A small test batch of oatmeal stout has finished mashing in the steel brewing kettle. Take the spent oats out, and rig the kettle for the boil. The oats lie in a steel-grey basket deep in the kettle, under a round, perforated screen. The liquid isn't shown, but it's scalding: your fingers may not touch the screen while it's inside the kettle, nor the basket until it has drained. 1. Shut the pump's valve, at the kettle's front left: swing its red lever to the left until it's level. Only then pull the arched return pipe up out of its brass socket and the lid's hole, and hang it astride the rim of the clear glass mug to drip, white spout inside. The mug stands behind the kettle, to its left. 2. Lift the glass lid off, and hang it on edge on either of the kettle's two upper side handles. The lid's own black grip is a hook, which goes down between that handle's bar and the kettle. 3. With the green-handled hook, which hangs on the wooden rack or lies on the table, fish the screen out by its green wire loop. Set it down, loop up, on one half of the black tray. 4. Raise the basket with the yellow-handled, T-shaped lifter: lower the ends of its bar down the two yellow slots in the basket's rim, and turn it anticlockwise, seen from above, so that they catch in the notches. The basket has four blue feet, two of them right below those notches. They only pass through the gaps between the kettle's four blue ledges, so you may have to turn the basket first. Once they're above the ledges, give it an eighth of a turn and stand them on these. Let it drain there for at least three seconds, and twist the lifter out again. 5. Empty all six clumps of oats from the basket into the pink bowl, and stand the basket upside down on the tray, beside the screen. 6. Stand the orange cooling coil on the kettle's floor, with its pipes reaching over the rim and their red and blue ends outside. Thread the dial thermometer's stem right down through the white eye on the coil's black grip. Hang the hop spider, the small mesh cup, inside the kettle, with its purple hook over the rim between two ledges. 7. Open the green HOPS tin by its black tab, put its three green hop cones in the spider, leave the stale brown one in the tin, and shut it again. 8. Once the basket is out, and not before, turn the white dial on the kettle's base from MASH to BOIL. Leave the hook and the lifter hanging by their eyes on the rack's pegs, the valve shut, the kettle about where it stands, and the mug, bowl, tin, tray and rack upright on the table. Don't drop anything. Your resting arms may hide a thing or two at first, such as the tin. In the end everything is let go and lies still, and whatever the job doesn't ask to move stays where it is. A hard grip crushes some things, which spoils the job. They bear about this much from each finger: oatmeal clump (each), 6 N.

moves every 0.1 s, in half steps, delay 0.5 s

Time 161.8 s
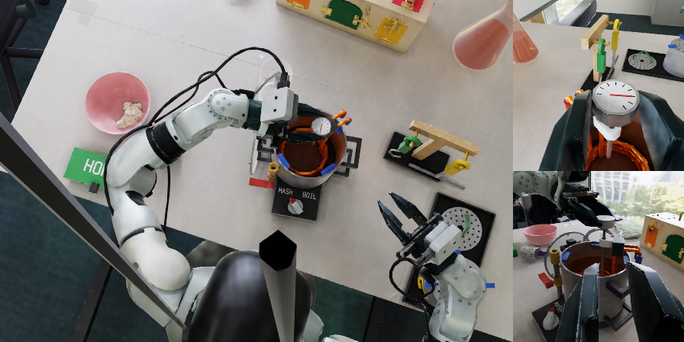C579 R550683274436499577577502564018e565696195 L529687302597524491491500400032e448682281

L500506500
hold
L500500500500500500516
L500500500500500500516
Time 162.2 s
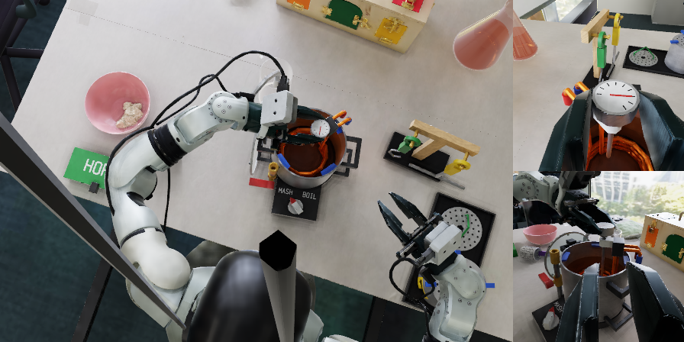C579 R550683274436499577577502564018e565696195 L529690302597524491491500400032e448684280

L500502500500500500514
hold
hold
hold
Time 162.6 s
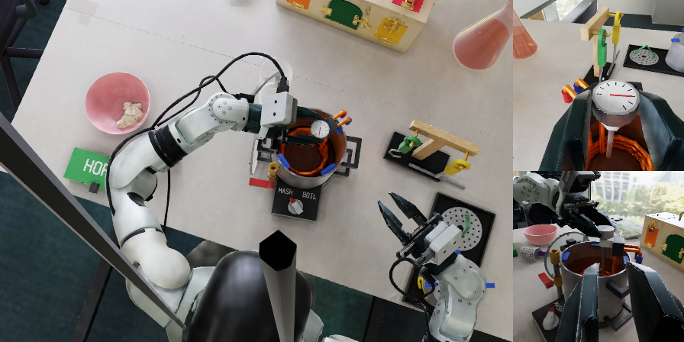C579 R550683274436499577577502564018e565696195 L529691302597524492491500400033e448684280

hold
hold
hold
hold
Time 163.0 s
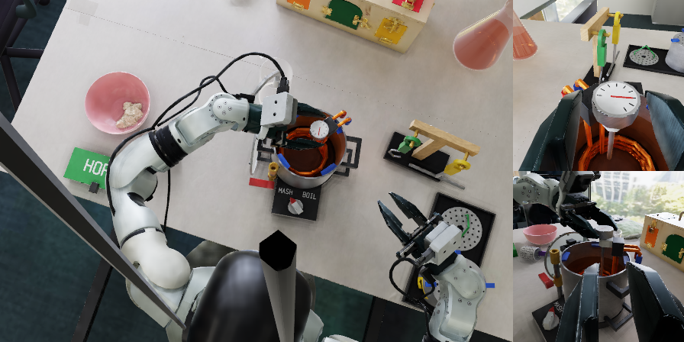C579 R550683274436499577577502564018e565696195 L529691302597524492491500400046e447684280

hold
L479494502
L460490503
L420488505500494504513
L398484503497490508513
L375492501495484515508
L372496498492482518500
L369510497492478523500
L373520500493476525500
L380534502495476524500
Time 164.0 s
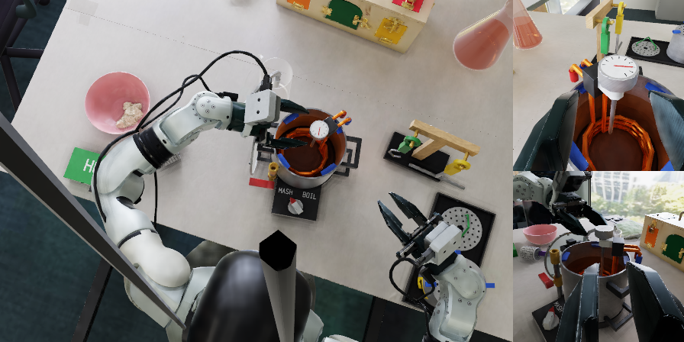C579 R550683274436499577577502564018e565696195 L519693304596528495495499400055e441682277

L385542504495476524500e502408469
L387548503496476521500
L381562499494472522500
L374576489492468523500e517470504
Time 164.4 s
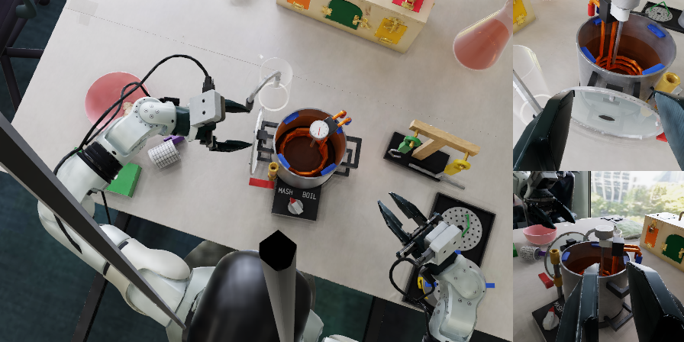C579 R550683274436499577577502564018e565696195 L494697305590544506510493401059e428670266

L374576482494466522500e509488505
L387562482498470520500
L400552483501474517500
L419544481496478517500
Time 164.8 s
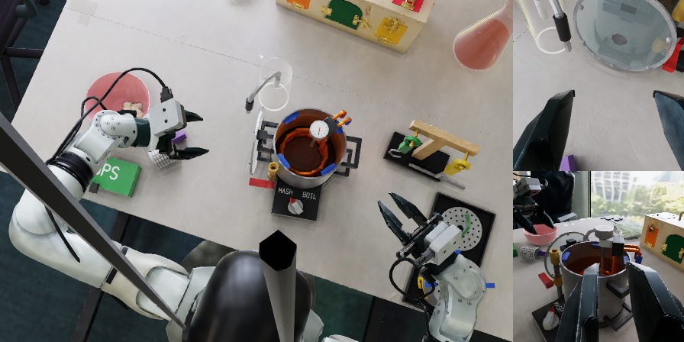C579 R550683274436499577577502564018e565696195 L473706303580559514524491403059e426656260

L439532484496484512500
L462516492497490510500
L472512494499494507500
L479508496499496507500
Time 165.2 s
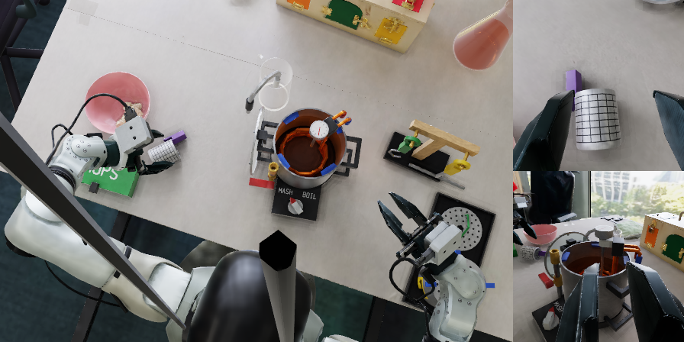C579 R550683274436499577577502564018e565696195 L455719300569568524541490409059e427654260

L481506497498496505500
L483506496496496506500
L483506496496496506500
L484506498498496505500
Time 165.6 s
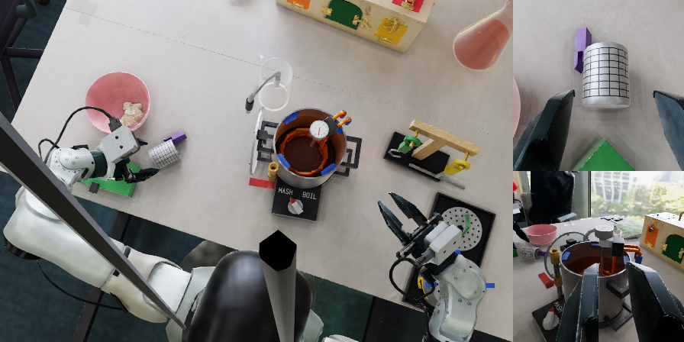C579 R550683274436499577577502564018e565696195 L448723298565571528547492412059e426655259

L487504499498496505500
L487504499
L490502497
L495502498
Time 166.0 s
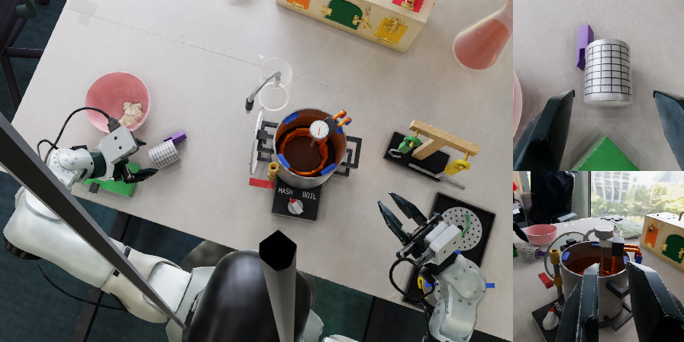C579 R550683274436499577577502564018e565696195 L447723298564571529548492413059e426655259

hold
hold
hold
hold
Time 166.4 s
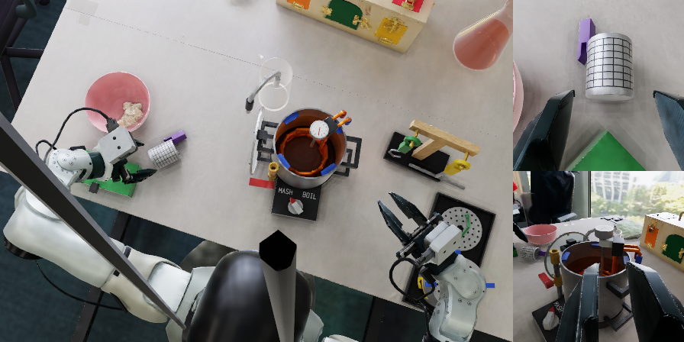C579 R550683274436499577577502564018e565696195 L446724297563572528549492413059e426655259

L511512506497502497500
L520522511495504493500
L524526516493506494500
L519518514495506498500
L515514511
L514512507
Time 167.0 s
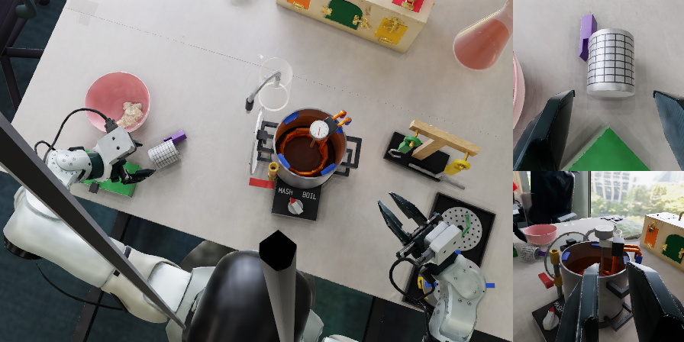C579 R550683274436499577577502564018e565696195 L445724297562573529550492414059e426656259

L514512507
L514512507
L514510507
L514510507
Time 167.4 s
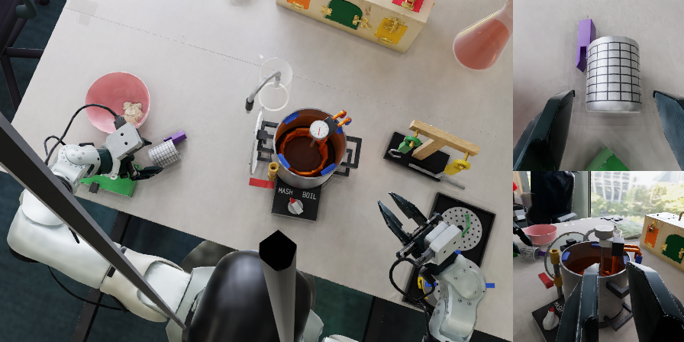C579 R550683274436499577577502564018e565696195 L449728299565571525548487413059e424662258

L509506507
L507502506
L505496507
L507496506504502498460
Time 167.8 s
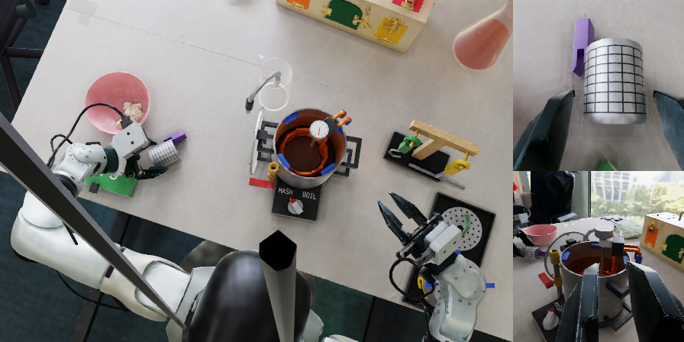C579 R550683274436499577577502564018e565696195 L451731300565572524547486413059e423664258

L507496506504502498460
L507496506504502498460
L504496505502500499460
L503496503502500499460
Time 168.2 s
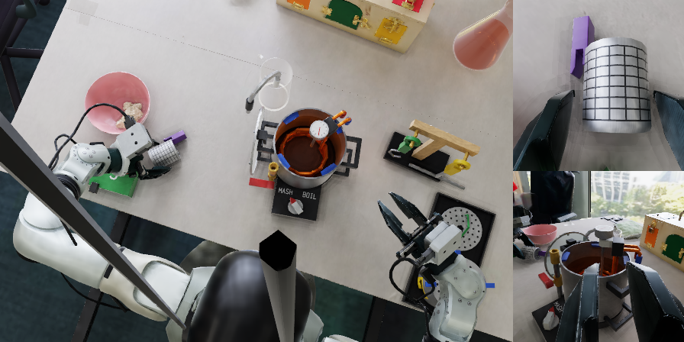C579 R550683274436499577577502564018e565696195 L452732300565572524548486413059e423666258

L503498501500500500460
L503498501
hold
hold
